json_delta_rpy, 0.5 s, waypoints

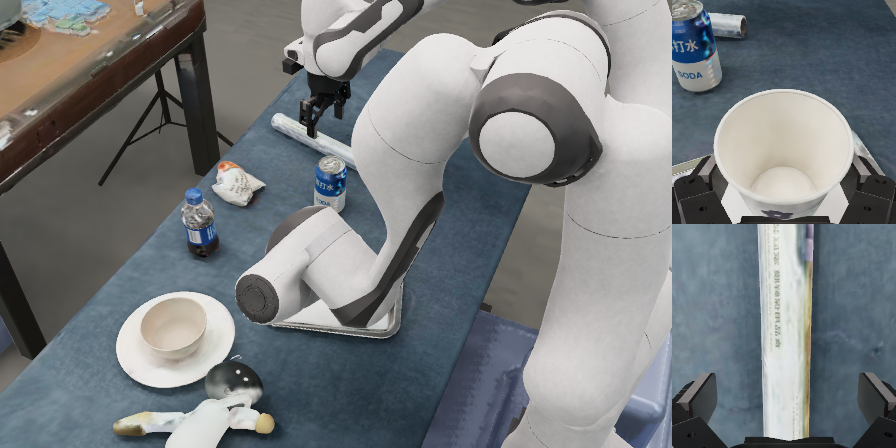R 642 -298 76, -1 0 -100, -23 -97 0, 85. L 425 84 119, 1 -83 -56, -100 0 -3, 66. Camera 68 855 1035, 31 -64 -70, -90 -43 0

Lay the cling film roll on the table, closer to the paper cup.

{"right": {"position": {"x": 1.0, "y": 0.1, "z": -44.5}, "rotation": {"roll": 0.0, "pitch": -0.1, "yaw": 0.0}}, "left": {"position": {"x": -26.7, "y": -44.9, "z": -0.6}, "rotation": {"roll": -0.1, "pitch": 0.1, "yaw": 0.0}, "grip": 0.78}}
